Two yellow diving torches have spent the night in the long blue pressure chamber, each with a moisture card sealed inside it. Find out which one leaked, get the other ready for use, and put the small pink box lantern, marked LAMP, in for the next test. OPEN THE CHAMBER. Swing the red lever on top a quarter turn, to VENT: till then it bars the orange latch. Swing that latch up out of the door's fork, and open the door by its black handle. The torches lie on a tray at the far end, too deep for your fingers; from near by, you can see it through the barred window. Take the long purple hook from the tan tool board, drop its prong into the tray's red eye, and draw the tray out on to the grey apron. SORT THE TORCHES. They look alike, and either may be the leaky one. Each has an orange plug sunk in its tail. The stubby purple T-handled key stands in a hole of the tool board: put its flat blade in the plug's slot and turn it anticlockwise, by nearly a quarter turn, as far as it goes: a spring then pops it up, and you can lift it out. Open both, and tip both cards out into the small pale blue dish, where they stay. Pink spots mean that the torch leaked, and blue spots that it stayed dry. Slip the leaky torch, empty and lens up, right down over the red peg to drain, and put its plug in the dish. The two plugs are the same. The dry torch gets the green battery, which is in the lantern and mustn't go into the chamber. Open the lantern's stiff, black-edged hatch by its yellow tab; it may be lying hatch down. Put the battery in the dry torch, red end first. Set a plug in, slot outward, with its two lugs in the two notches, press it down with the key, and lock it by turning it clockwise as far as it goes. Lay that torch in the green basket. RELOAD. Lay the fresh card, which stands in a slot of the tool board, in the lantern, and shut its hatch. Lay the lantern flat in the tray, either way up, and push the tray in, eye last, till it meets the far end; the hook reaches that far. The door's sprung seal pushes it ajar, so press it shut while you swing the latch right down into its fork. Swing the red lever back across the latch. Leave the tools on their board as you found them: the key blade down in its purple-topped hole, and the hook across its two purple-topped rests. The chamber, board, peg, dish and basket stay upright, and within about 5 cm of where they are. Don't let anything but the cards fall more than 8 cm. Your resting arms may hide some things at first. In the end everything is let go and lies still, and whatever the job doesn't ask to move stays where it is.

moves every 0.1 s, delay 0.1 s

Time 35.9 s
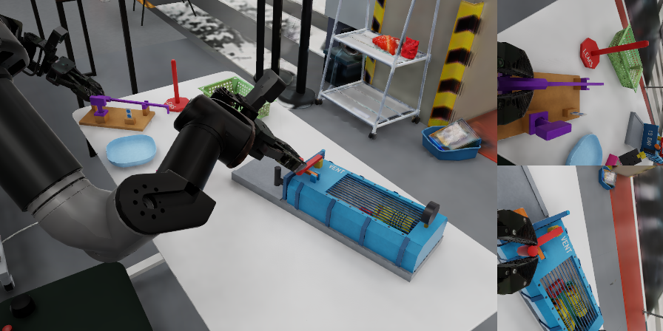C536 R529647456572564526534500406016e458599358 L386668569580557485481500402017e315561543

R513500492500486500500 L500486500
R519500490500481500500 L500473500
R524500489499480500500 L504461502
R527500490499480500500 L509456503
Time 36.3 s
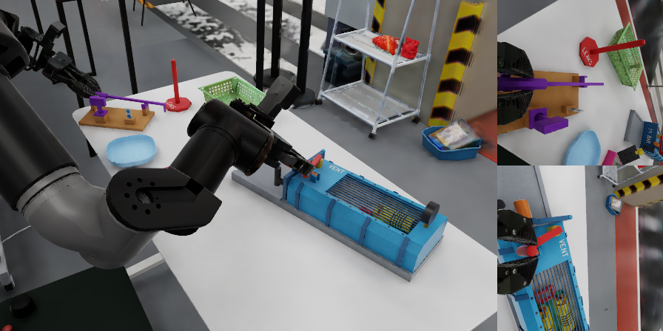C536 R535647454561564546559501419016e462591350 L384661568579559484481499402017e309556540

R528499494499480499500 L516463500501502497490
R529499496499480499500 L522472495501503498490
R528499501500481499500 L538487485501506498490
R528498503500481499500 L551497479501509498490
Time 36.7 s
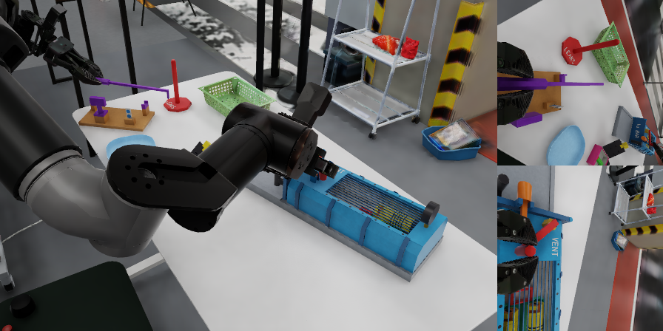C536 R544648454544564563582501442015e467583350 L392652565579558481477500403017e305552537

R527498507499480499500 L560504472500511499490
R526498510499481499500 L562505473500511499490
R521498509500486499500 L562505472500511498490
R516498507500490499500 L562505472501511498490
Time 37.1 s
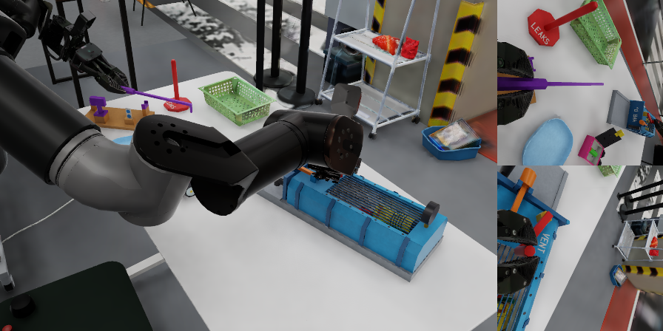C536 R552648458524564573595501468016e472581359 L415655553575558468462499408017e315557543

R513498506500493499500 L561506473501511499490
R511498505500495500500 L561506473500511499490
R508498502 L560506474500511499490
R506498499 L558506475500511499490
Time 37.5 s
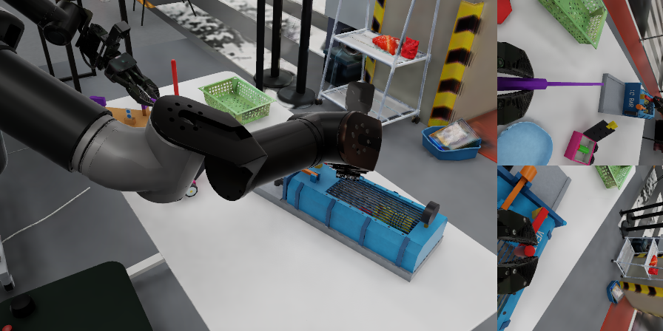C536 R554648460517564575597501477016e474580366 L436659542570558458449499414017e330564549

R505498498 L545503482501508498490e533520501
R505498498 L531501488501505499490e520516498
R505498498 L514501496
R505498498 L506498499
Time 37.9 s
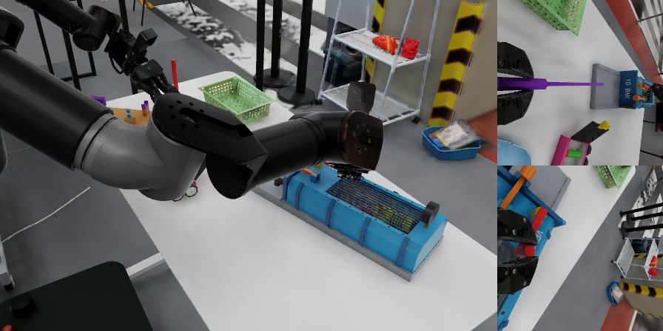C536 R554648460517564575597501477016e474580367 L452661535565558451440500420017e343570550

R504498498 L502498502
R504498498 L501498501
R504498498 L501498501
R504498498 L502498501
R504498498
R504498498
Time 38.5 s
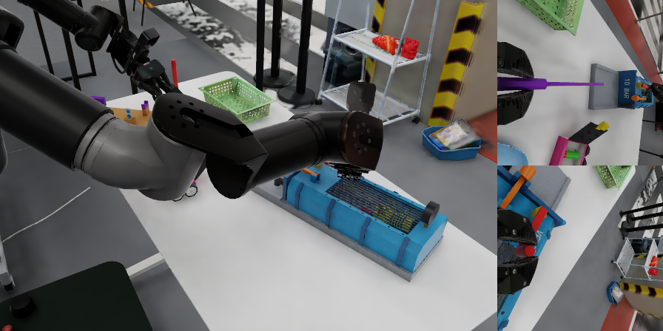C536 R554648460517564575597501477016e475580367 L452661535566558451440500420017e344571550

R504498498
R504498498
R504498498
R504498498
R504498498
R504498498500500499518
R504498498500500499518
R503499499500501499514
R499500501500500500505
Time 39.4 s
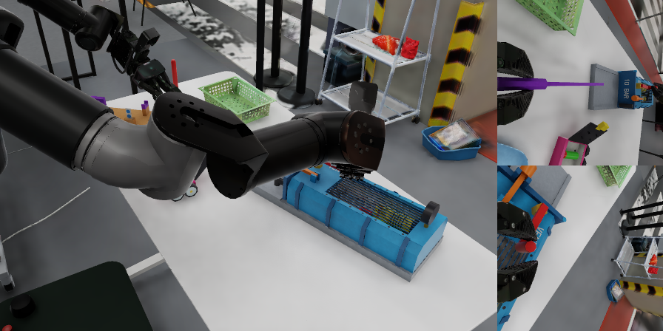C536 R556647459518564574597500476030e475579367 L452661535566558451440500420017e344570550

R497500502
R498500502
hold
R497494493
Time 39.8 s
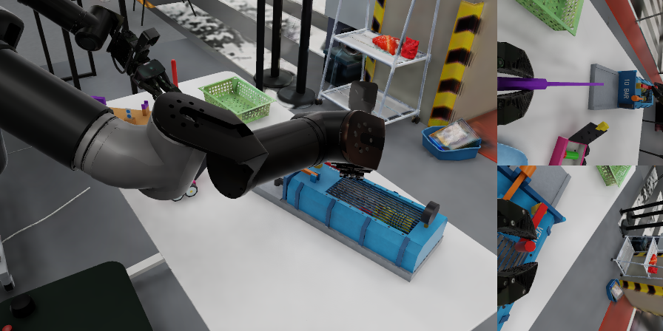C536 R556647460518564574597500476033e475579366 L452661535566558451440500420017e344570550

R494487485499499499500
R489486488493494496500
R481488496488488494500
R472488510481480489500
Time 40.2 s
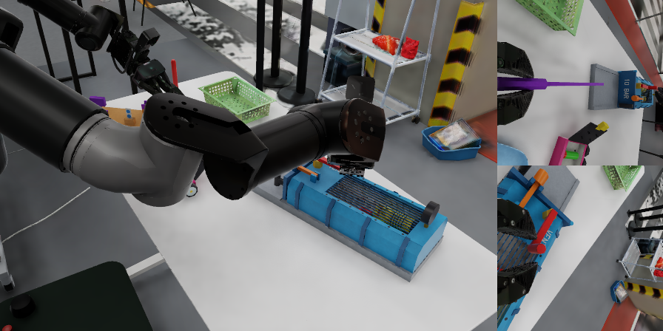C536 R552643455516569570598496482033e475576362 L452661535566558451440500420017e344570550

R468492514474476485500
R464494521473473485500
R463498521473473485500
R465504518472474484500
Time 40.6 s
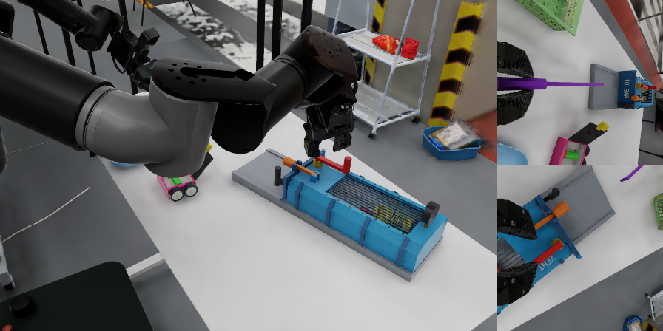C536 R538642460512590541593475526033e479567369 L452661535566558451440500420017e344570550

R464508518472473485500
R466512516473475486500e503491541
R470514513475477486500e500494541
R480521511483484492500
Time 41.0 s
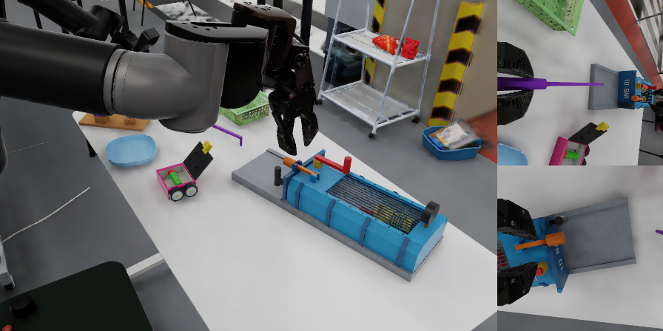C536 R525646466523597510571476567033e481562383 L452661535566558451440500420017e344570550

R493525506490491495500
R504524499495497497500
R503523500
R504513498500500500467
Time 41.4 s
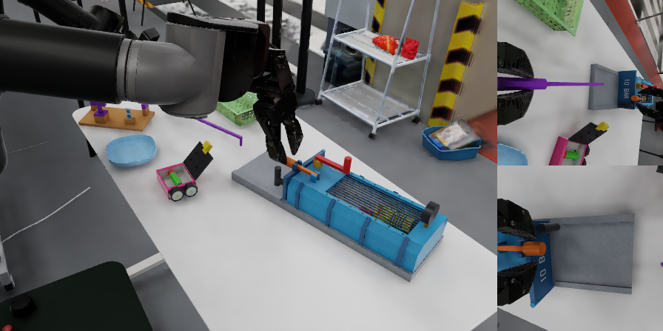C536 R524655468527596504564479574033e480564391 L452661535566558451440500420017e344570550

R501505498500500500467
R501501500500500500476
R502500501500500499479
R502500501500500499479
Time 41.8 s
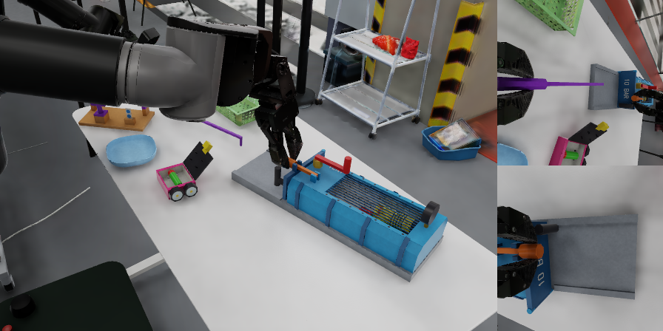C536 R524656468526596503564480574021e480565390 L452661535566558451440500420017e344570550

R502500501500500499479
R502500501
R502500501
R502490501506500505490
R503480500512500512490
R507471496516500516490
R511467493518500518490
R514472491515501516490
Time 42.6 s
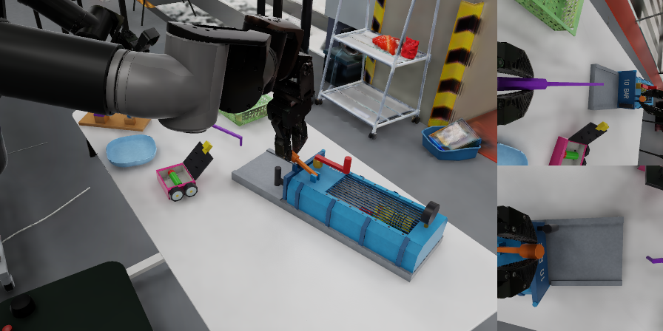C536 R524649467508598520567480571022e481563381 L452661535566558451440500420017e344570550

R515479490512502512490
R511488494507501506490
R508493497
R505497499500501499514
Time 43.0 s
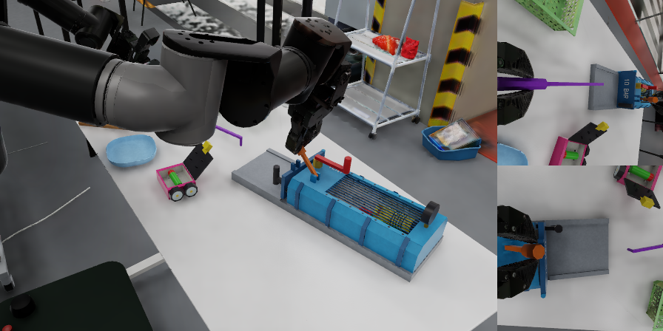C536 R527643464493594534570481568022e481563375 L452661535566558451440500420017e344570550

R504497500500501499514
R504497500500501499512
R501499500500500500506
hold
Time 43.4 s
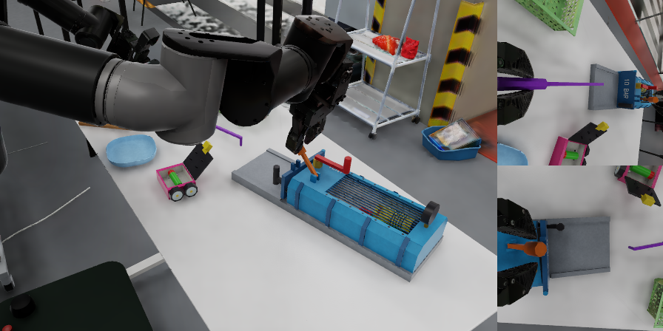C536 R528642464494594534571480568035e481563375 L452661535566558451440500420017e344570550

hold
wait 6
R491500508
R483500515
R475500515496500496494
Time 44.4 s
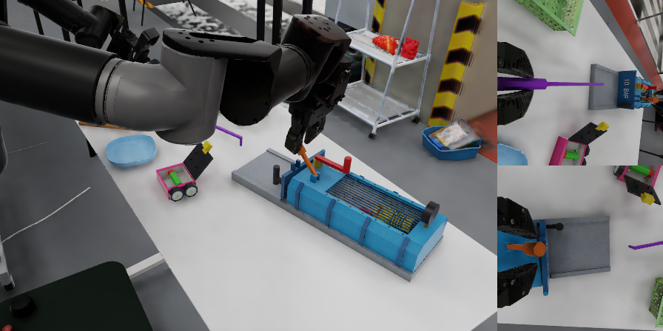C536 R526642467494594533572481567035e481563376 L452661535566558451440500420017e344570550

R474501507491501493494
R473516500487500491495
R476532493484501490500
R482538493488500493500
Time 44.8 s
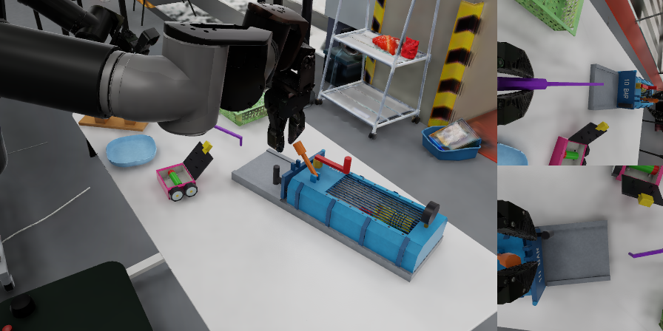C536 R518648466508598516572483567030e481563380 L452661535566558451440500420017e344570550

R489535498494499497500
R498529497497500499500
R500525499
R501514500499500500479
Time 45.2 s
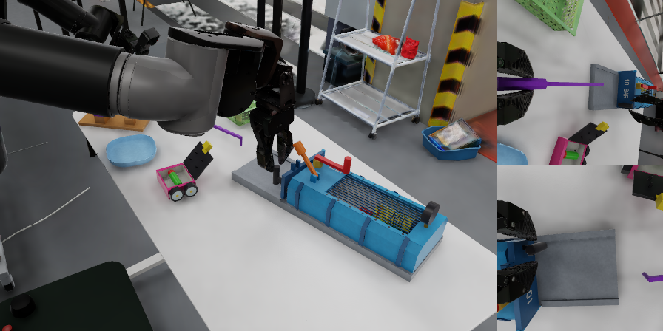C536 R516659466511599511571484569030e480566385 L452661535566558451440500420017e344570550

R499506499499501500479
R499501499500500500485
R501501500500500499492
R501501500500500499491
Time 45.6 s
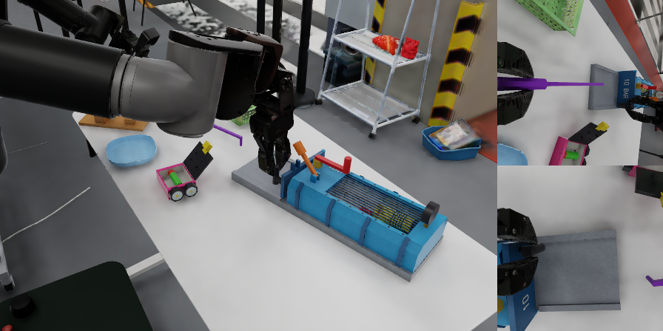C536 R515661466510599510571486569018e479567386 L452661535566558451440500420017e344570550

R501501500500500500491
R497500509501508501490
R493500518501516503490
R491501526503522506490
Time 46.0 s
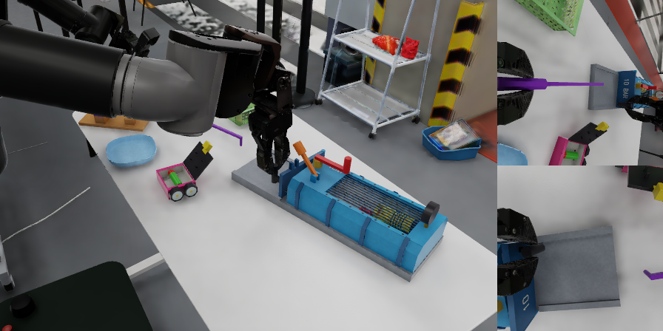C536 R513661470509599509579487560018e478569391 L452661535566558451440500420017e344570550

R491500531506526508490
R494500533508527508490e485520530
R497500533509527508490
R501501534511528507490
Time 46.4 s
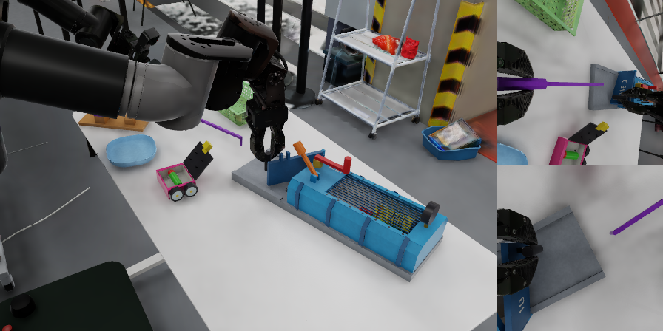C536 R510661481504599515595492530017e474574402 L452661535566558451440500420017e344570550

R504500533512527506490
R505500525510522505490
R504500519507517504490
R503500510503509502514
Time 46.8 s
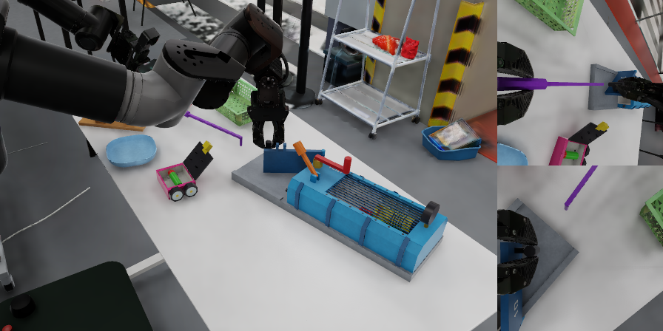C536 R512660494505596529600497493016e468579412 L452661535566558451440500420017e344570550

R501500502501502501511
R499500500500500500509
hold
R497500501
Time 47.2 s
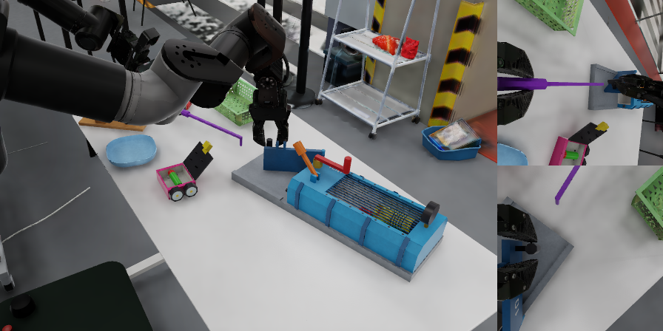C536 R513660495506595529600497491025e467580414 L452661535566558451440500420017e344570550

R498500501
R498500501
R499487500
R499474500
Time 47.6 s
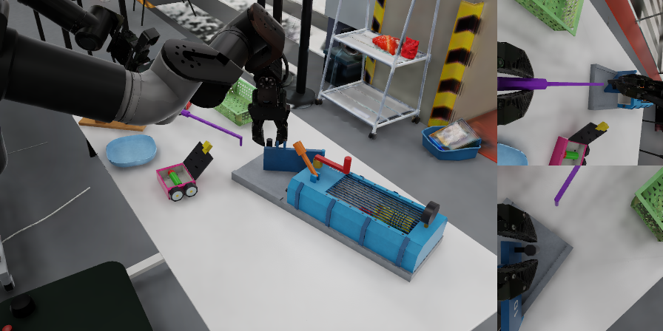C536 R512659494504596529600498491025e467579413 L452661535566558451440500420017e344570550

R502471498502502500474
R501476494502504500474
R501487480503510500483e508509474
R499494472505514500500e503523466
